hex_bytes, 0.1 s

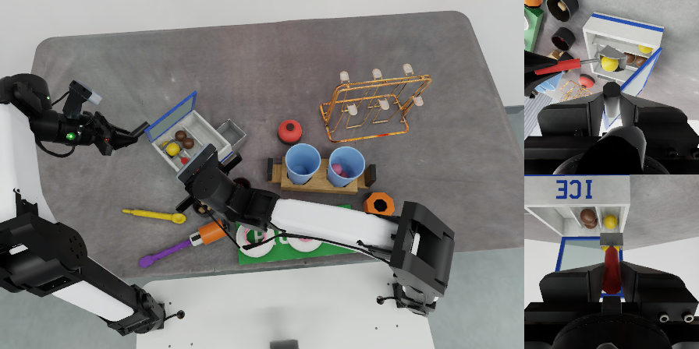R -161 649 255, -61 49 62, -72 -1 -70, 17. L -290 600 307, 61 75 24, -67 33 67, 17. Camera 796, -1 94 35, 100 1 0

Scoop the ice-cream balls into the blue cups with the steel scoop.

800800800800800800FED800800800800800800DF3
